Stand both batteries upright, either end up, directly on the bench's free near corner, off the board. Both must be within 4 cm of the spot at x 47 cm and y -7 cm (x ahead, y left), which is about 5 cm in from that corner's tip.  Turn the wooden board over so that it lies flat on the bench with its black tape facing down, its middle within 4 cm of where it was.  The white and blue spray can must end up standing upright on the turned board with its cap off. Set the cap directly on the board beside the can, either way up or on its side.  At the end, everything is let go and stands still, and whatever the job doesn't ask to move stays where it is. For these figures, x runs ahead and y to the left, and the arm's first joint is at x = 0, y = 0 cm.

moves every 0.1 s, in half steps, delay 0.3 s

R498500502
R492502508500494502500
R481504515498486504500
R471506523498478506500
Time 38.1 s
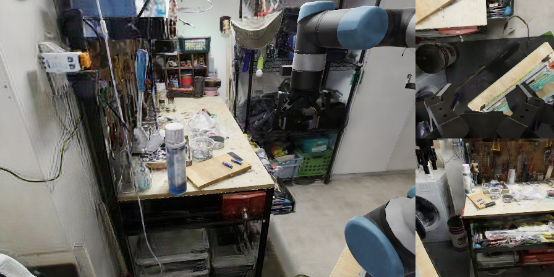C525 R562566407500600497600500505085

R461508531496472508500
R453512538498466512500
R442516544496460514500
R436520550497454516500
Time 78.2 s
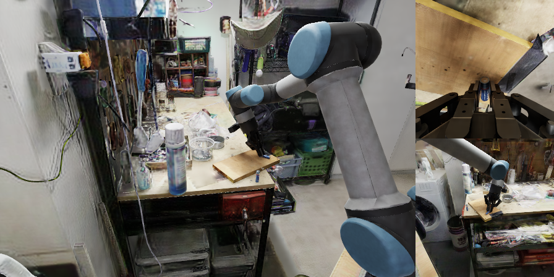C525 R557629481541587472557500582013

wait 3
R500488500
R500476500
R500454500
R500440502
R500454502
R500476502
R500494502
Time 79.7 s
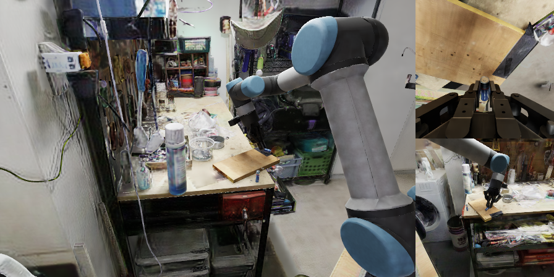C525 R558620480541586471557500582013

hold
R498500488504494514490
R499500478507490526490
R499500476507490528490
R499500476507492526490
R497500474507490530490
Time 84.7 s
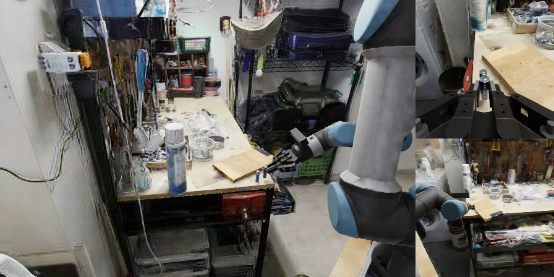C525 R554624443414550495494499600013

R500510498
R498510496
R498510496
R498510496
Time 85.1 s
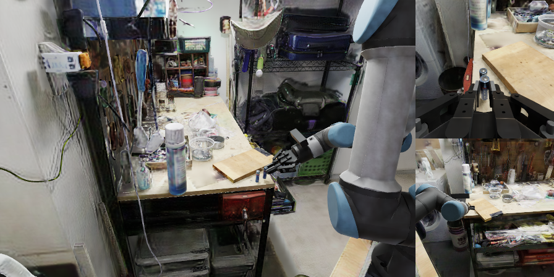C525 R554625443414550495494499600013

R498510498
R498510496
R498510496
R498510496
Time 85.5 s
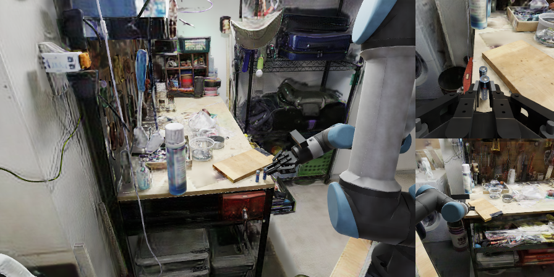C525 R554626443414550495494499600013

R498508498
R498506496
R498504496
R498504496
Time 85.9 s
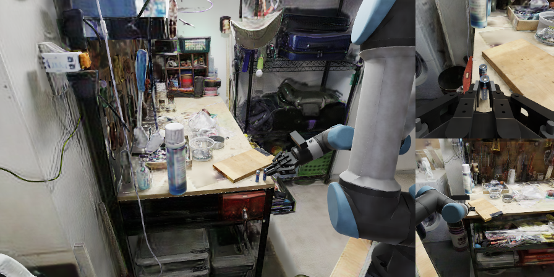C525 R554627443414550495494499600013

R498504498
hold
hold
hold
hold
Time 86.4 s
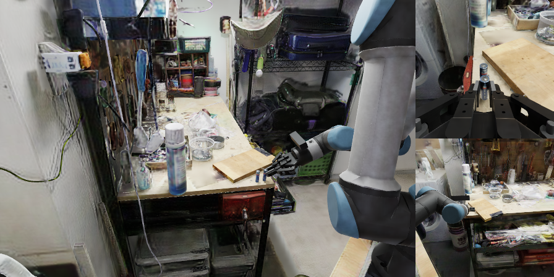C525 R554627443413550495494500600013

R500500498498500500515
R500500498500500500515
R500500500500500500515
R500498502500500500507
hold
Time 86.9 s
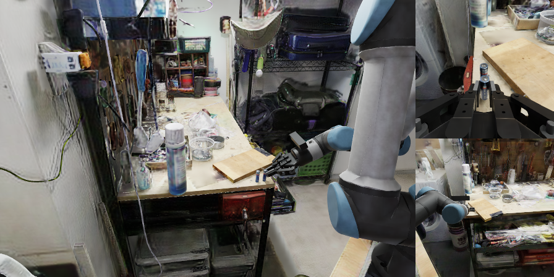C525 R554628443413550494494500600021

hold
hold
hold
hold
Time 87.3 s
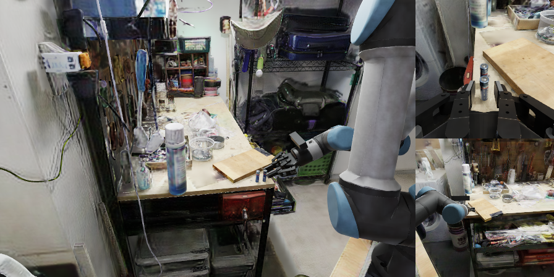C525 R554627443413550494494500600028

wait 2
R508492500
R516482501
R538460503
R552446504
R580432507502500500525
R596430507502500500525
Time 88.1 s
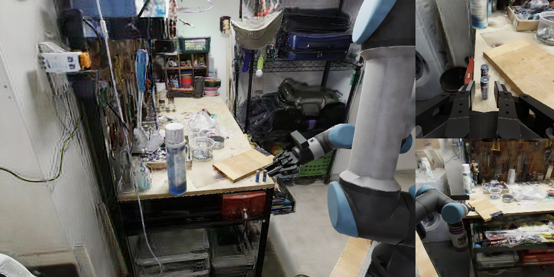C525 R556624443413550494494501600028

R572452508502500498523
R532480505500500498510
hold
hold
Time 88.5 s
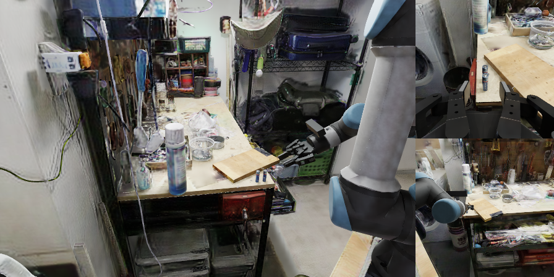C525 R571613444413550494493500600053

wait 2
R502500504498500502500
R505500516490502502500
R509500532478502503500
R512500550464504505500
